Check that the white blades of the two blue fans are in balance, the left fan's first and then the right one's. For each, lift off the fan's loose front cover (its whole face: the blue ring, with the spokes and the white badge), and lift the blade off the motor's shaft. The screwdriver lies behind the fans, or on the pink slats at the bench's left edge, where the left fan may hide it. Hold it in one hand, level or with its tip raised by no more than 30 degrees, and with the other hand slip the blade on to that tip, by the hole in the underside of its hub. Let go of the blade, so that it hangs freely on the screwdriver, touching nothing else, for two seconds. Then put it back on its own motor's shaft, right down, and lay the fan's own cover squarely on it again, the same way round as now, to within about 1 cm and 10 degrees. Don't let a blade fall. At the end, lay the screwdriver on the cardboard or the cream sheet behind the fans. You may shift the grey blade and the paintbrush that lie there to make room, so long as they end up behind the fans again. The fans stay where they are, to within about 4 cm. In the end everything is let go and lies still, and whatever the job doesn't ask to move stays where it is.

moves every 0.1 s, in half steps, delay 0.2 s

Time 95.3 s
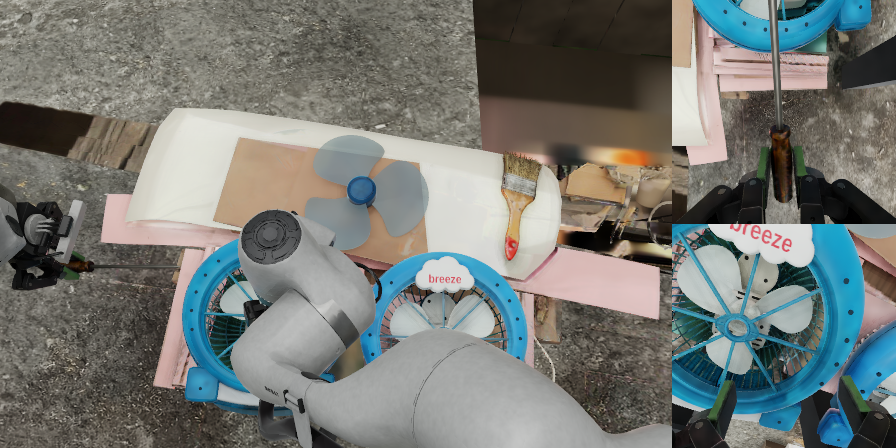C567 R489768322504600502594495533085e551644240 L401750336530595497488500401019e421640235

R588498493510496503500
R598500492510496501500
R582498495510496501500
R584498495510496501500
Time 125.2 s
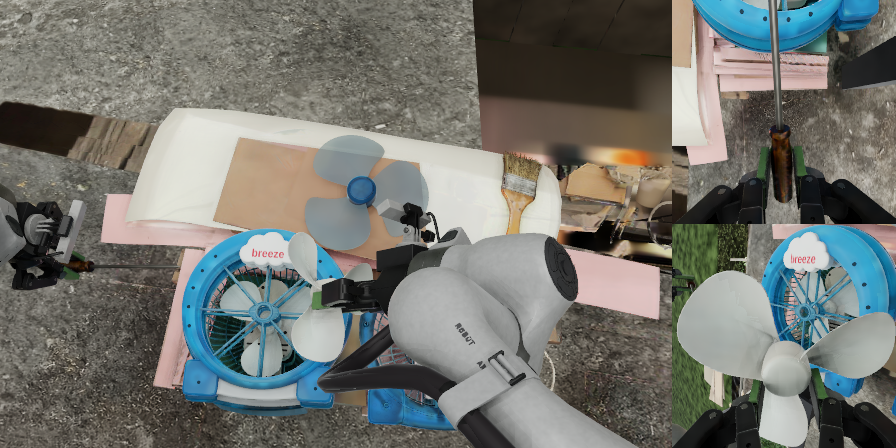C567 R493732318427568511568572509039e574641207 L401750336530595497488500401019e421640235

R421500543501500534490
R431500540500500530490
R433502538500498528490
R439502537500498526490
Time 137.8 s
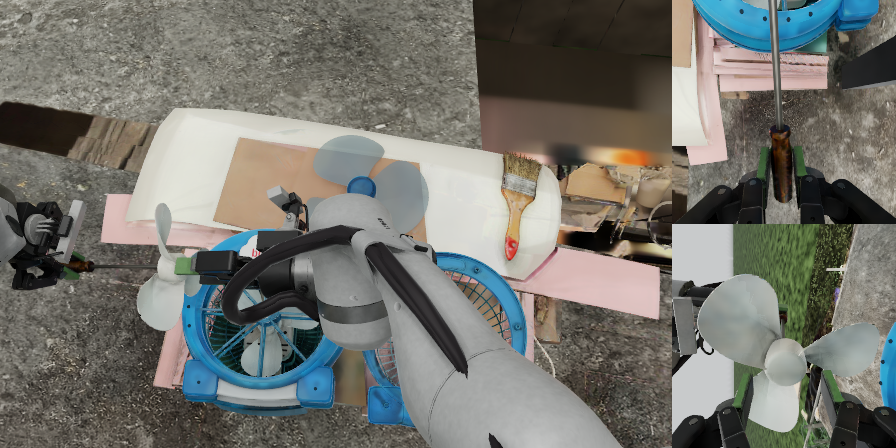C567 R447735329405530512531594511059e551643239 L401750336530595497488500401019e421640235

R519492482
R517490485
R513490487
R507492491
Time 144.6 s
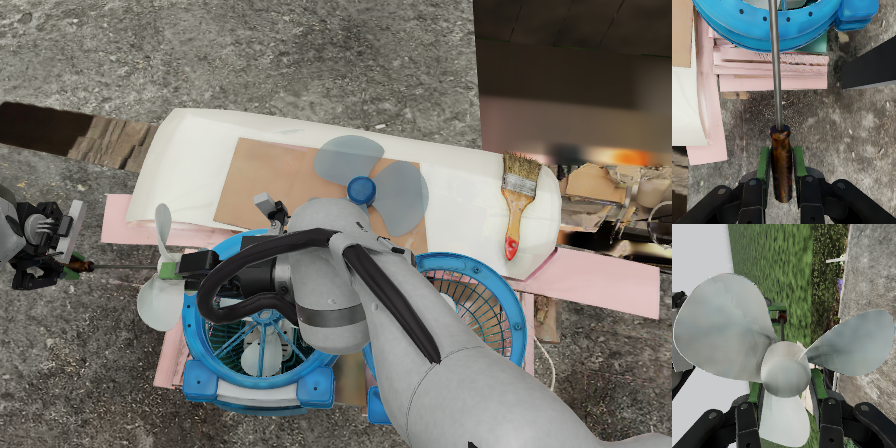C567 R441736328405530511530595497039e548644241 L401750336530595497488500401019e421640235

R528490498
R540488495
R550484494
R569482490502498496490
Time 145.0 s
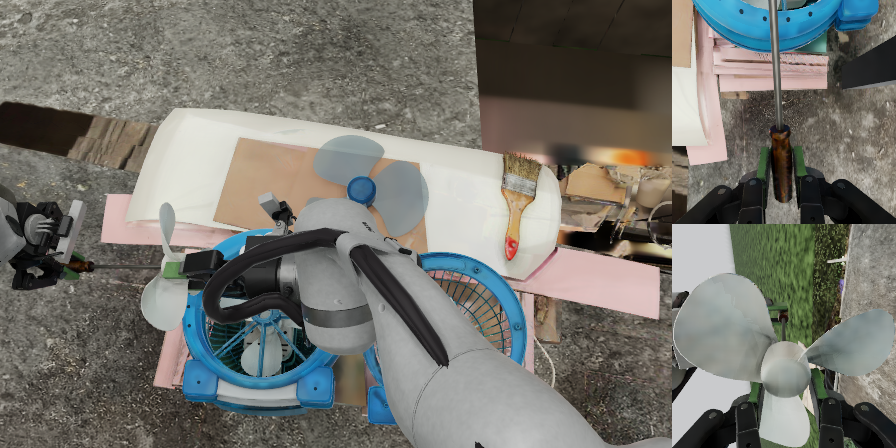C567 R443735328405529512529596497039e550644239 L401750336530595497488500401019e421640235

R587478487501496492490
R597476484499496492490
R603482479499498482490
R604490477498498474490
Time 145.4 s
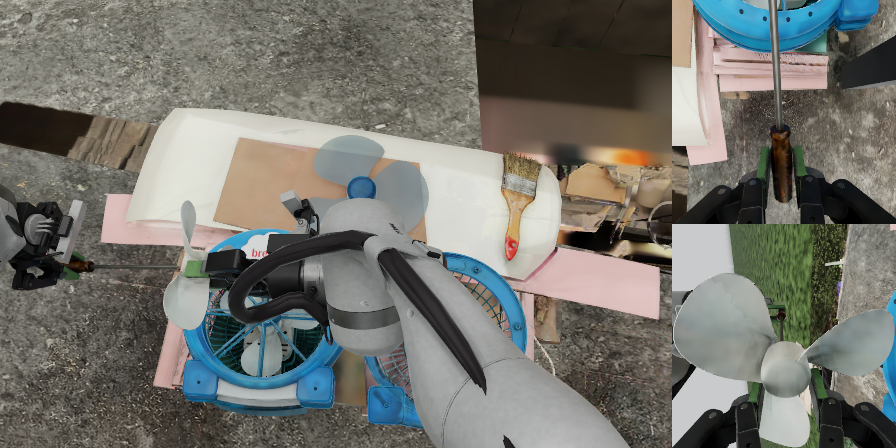C567 R454733328406531512531595499039e555642235 L401750336530595497488500401019e421640235

R594496476498498470490
R595502480499500464490
R599508484499502460490
R587508489499502462490
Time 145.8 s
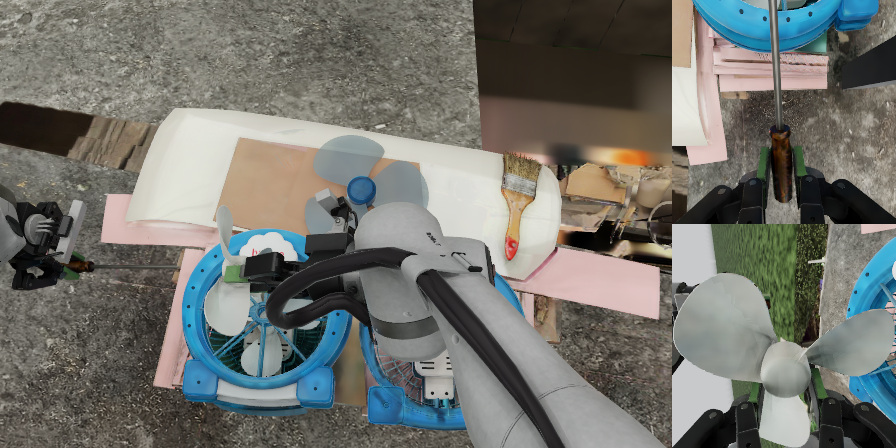C567 R466733325409540510540592501039e562640228 L401750336530595497488500401019e421640235

R590508491501504462490
R594510492503504460490
R584510495503504464490
R586508495503504462490
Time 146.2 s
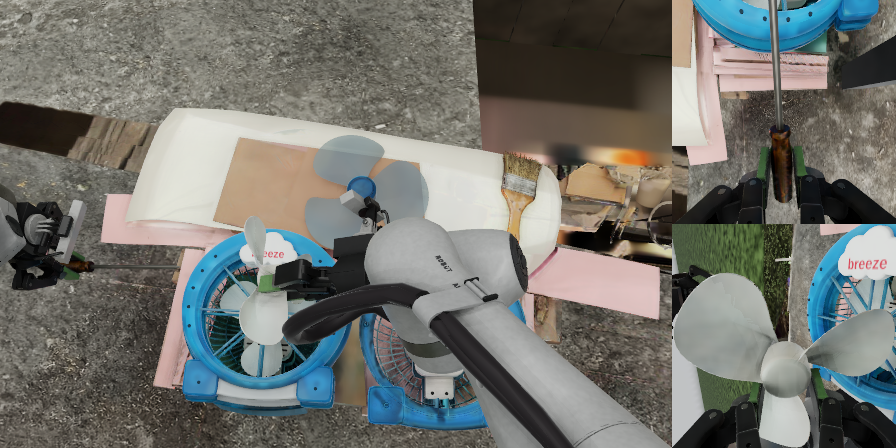C567 R480735322418557509558582502039e568640220 L401750336530595497488500401019e421640235

R590508495503504460490
R582506497503504462490
R586506499505506461490
R590506499505506459490
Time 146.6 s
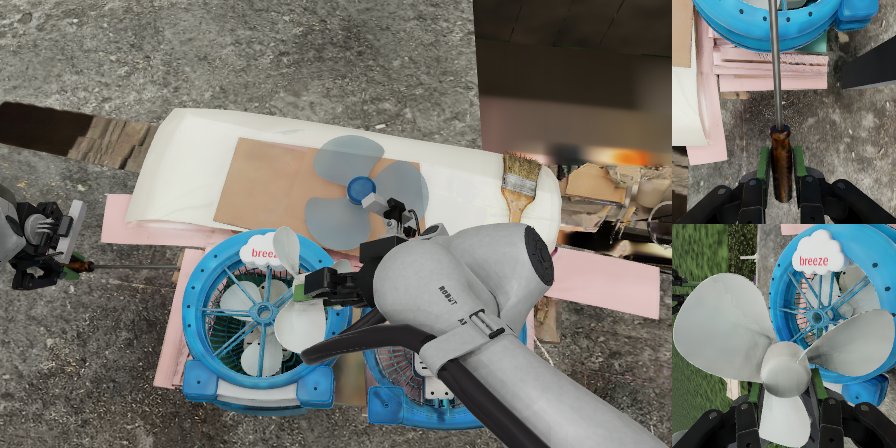C567 R493737320430571508571570504039e571640213 L401750336530595497488500401019e421640235

R582504499505506463490
R586502499505504461490
R590502497505504459490
R580500497505504463490
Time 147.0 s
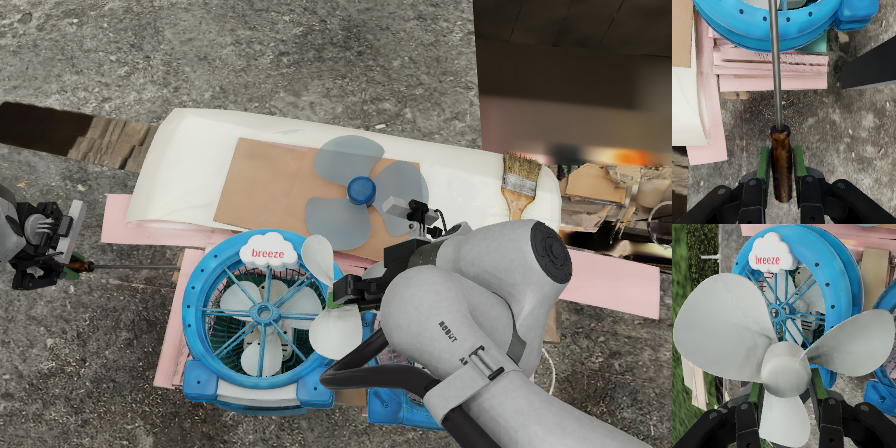C567 R504739319442581509581558505039e571641208 L401750336530595497488500401019e421640235

R584500495505504463490
R590502495505502461490
R582500495503502464490
R582510495503504464490
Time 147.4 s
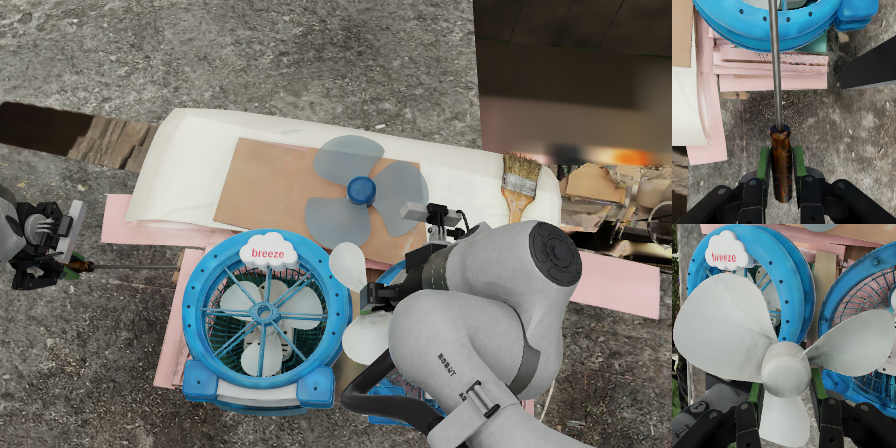C567 R516741317457590510590543507039e571642202 L401750336530595497488500401019e421640235

R582522495505504461490
R576526498505504463490
R568542496505504465490
R558554499505504467490
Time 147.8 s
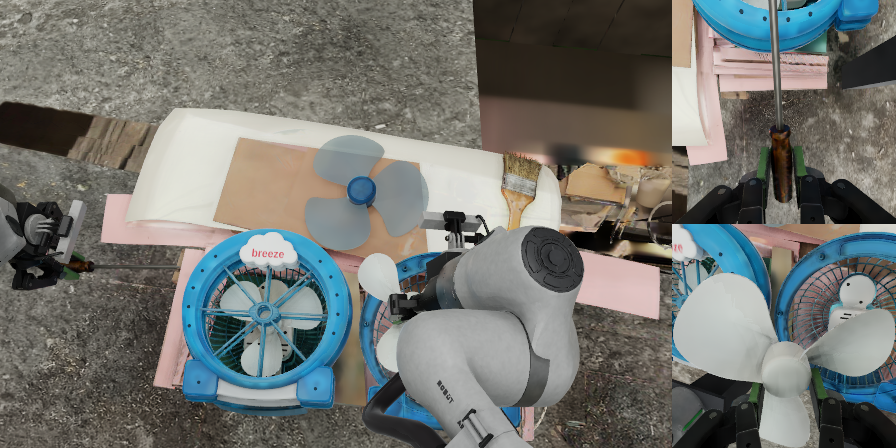C567 R528745315473596510596526508039e569643198 L401750336530595497488500401019e421640235

R552560504507506469490
R537546511508506475490
R529540516506504479490
R524534520506504481490
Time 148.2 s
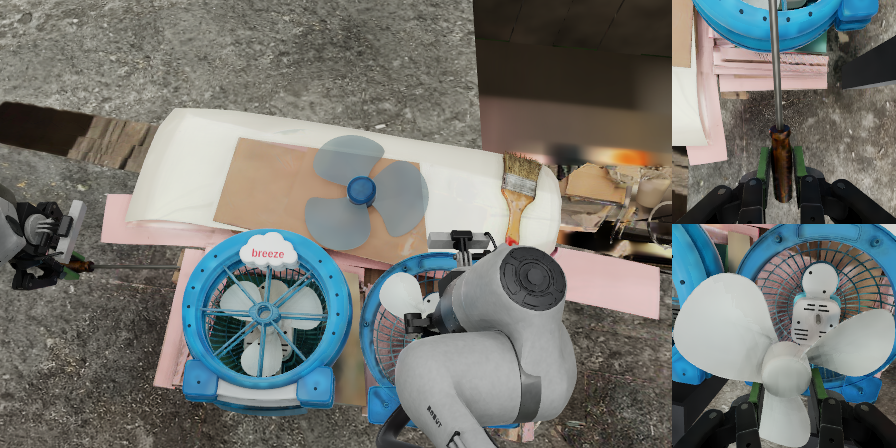C567 R537755311489599510599511507039e565643197 L401750336530595497488500401019e421640235

R522532522507504483490
R518526523507504485490
R514522523507502487490
R510516525507502489490
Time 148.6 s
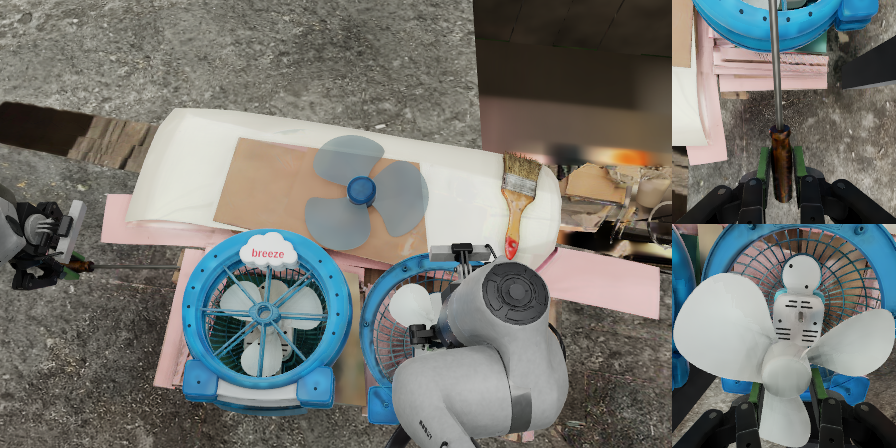C567 R541761310496599510600504506039e563642199 L401750336530595497488500401019e421640235

R508512525507502489490
R506510526507502491490
R506510526507502491490
R506510526507502491490
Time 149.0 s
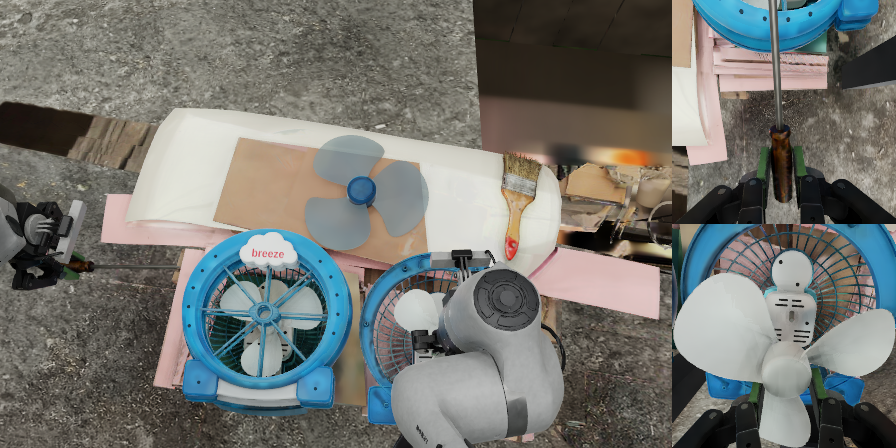C567 R543764309499600509600500507039e562642201 L401750336530595497488500401019e421640235

R504506528507502491490
R500502528507502493490
R498500528508502495490
R498496528508502495490
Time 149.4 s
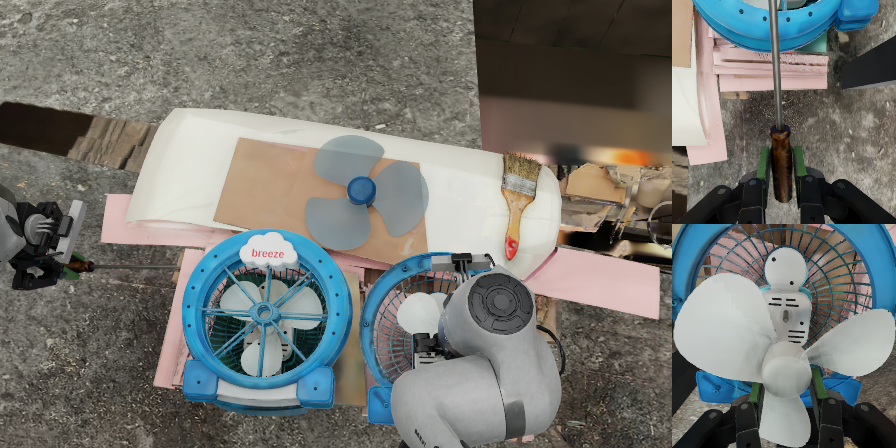C567 R544766309502600509600497506039e562642202 L401750336530595497488500401019e421640235

R498496528508502495490
R496494528508502495490
R496494528508502497490
R494494529508502497490
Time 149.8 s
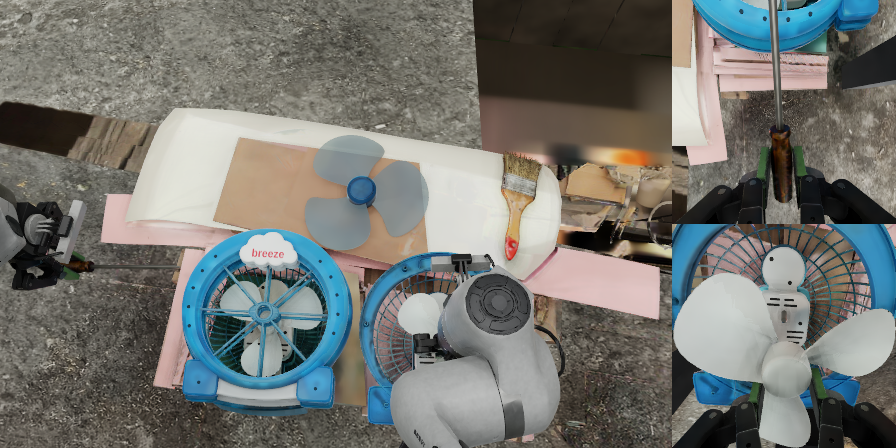C567 R545767309503600509600497506039e561642203 L401750336530595497488500401019e421640235

R496492528508502497490
R496494524506502498490
R496494518
R495496512
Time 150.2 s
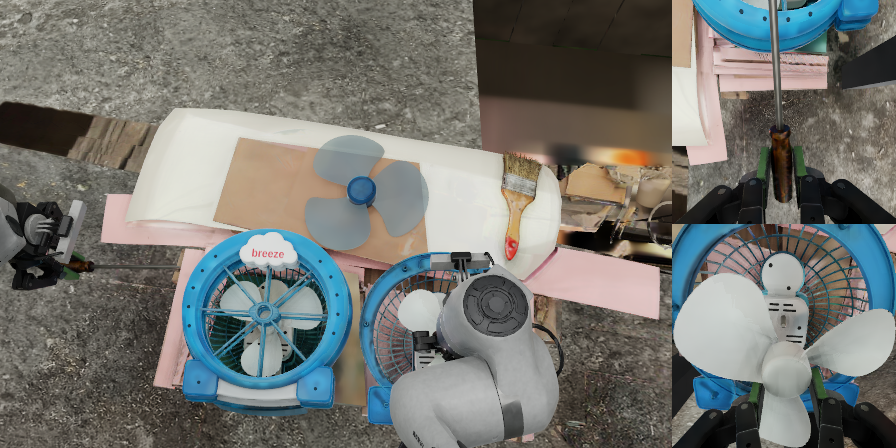C567 R544766311504599512600496505039e561642203 L401750336530595497488500401019e421640235

R497498508
R498498504
hold
hold
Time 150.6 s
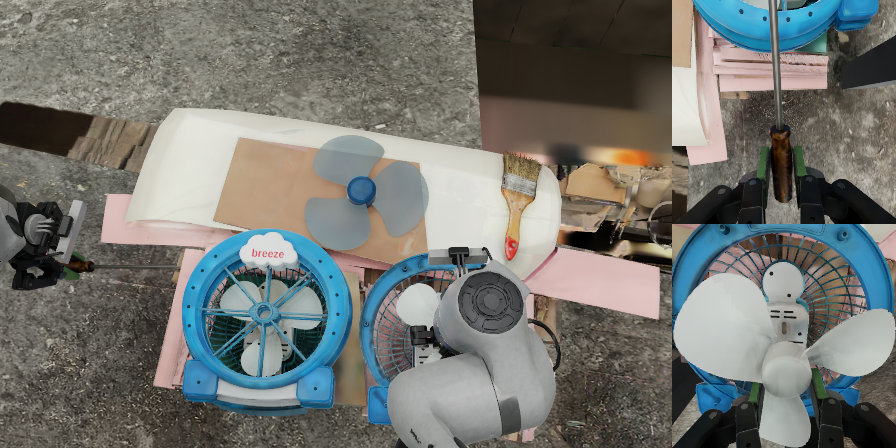C567 R544766312504599513600495505038e561641204 L401750336530595497488500401019e421640235

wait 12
R502528500
R504556504498500498490
R504556506
R503568510
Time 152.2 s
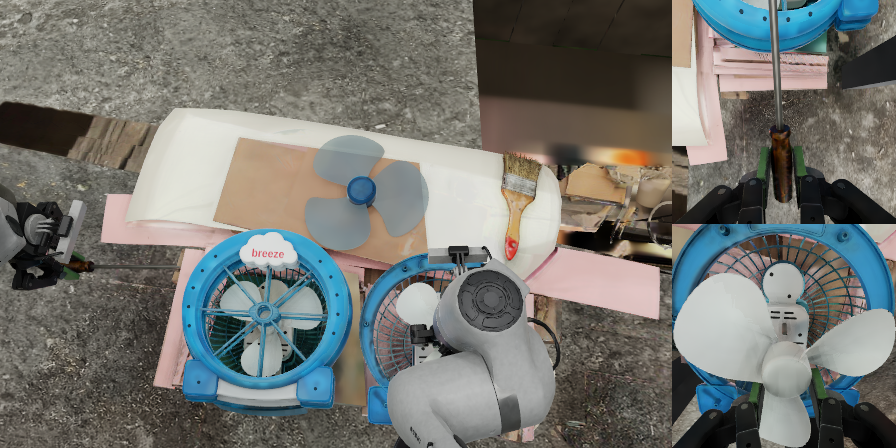C567 R544767312504599512600495505038e560641207 L401750336530595497488500401019e421640235

R499570514
R499564514
R497560512
R497552510
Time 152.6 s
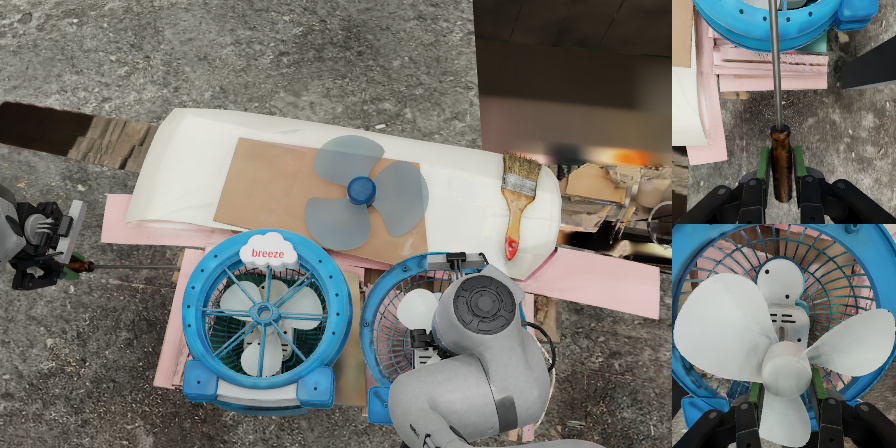C567 R545774313505599511600494506038e560640213 L401750336530595497488500401019e421640235

R497546510
R497536510
R497530508
R497522508
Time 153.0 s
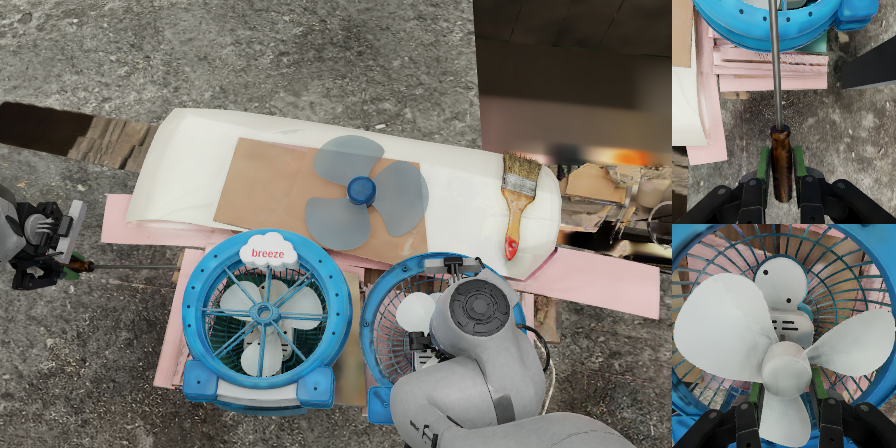C567 R545782313505599511600494506038e559640221 L401750336530595497488500401019e421640235

R497518508
R497512508
R497510508
R495508508
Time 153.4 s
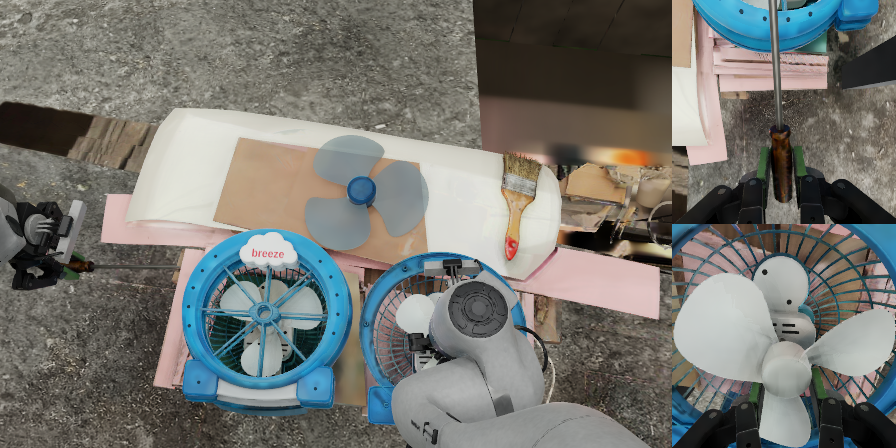C567 R545784314505599511600494506038e559640224 L401750336530595497488500401019e421640235

R495506508
R495506508
R497506506
R498504504
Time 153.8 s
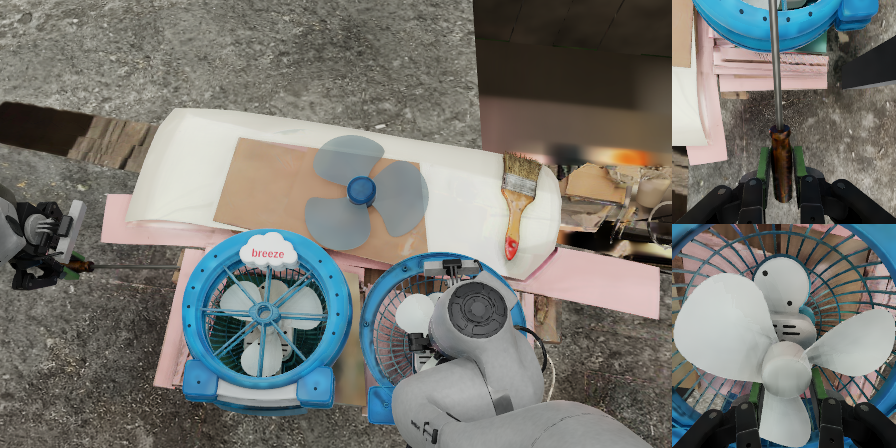C567 R545784314505599511600494505038e559640225 L401750336530595497488500401019e421640235

hold
hold
hold
R500500502
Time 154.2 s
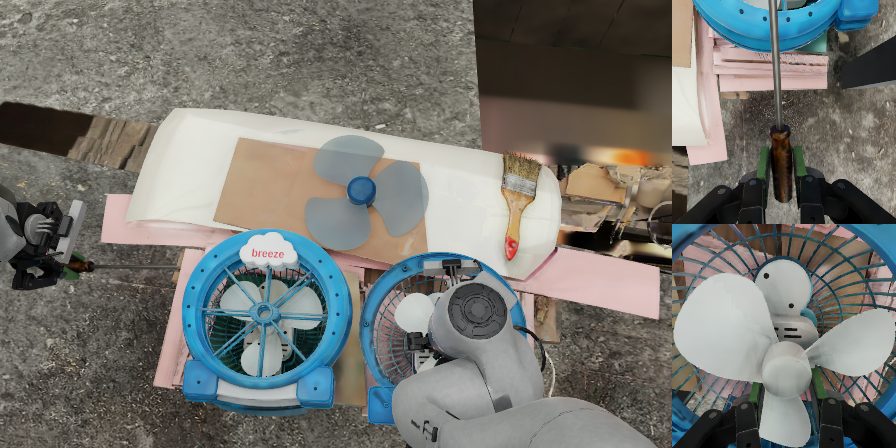C567 R545785314505599512600495505038e559640226 L401750336530595497488500401019e421640235

R500502500
R500504500
R500506500
R500506500
R500506500
R500506500
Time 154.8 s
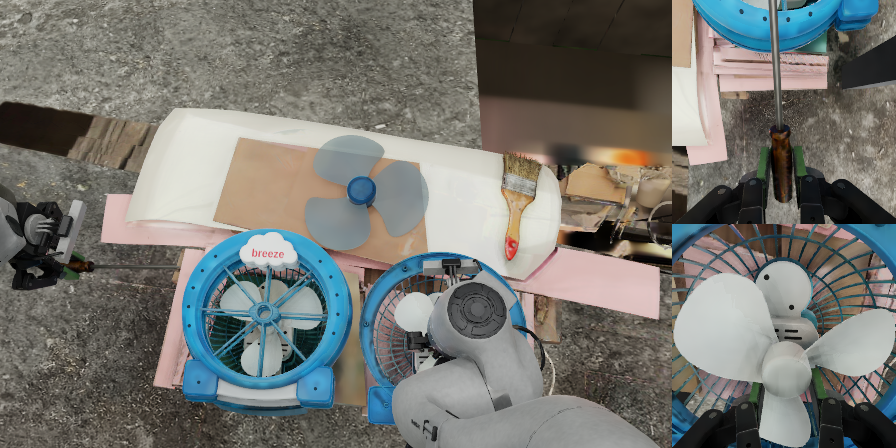C567 R545785315505599512600495505038e559640227 L401750336530595497488500401019e421640235

R502508498
R502508498
R502510496
R502508496
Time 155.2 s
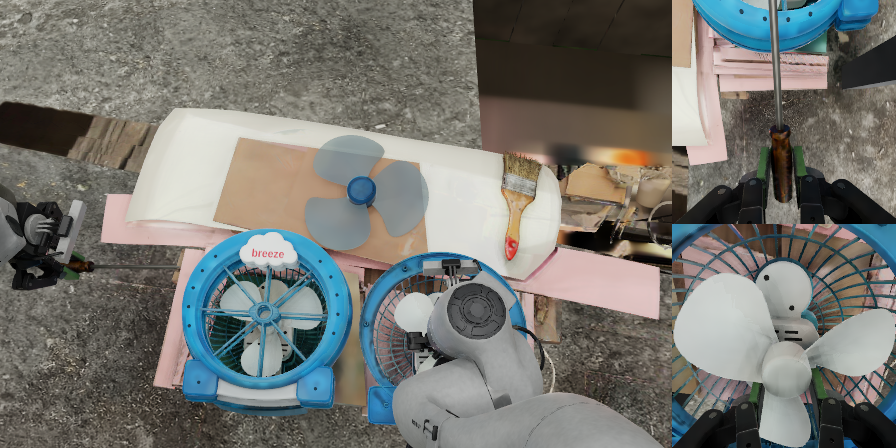C567 R545786315505599512600495505038e559640228 L401750336530595497488500401019e421640235

R502506496
R502504496
R502502496
R502502496
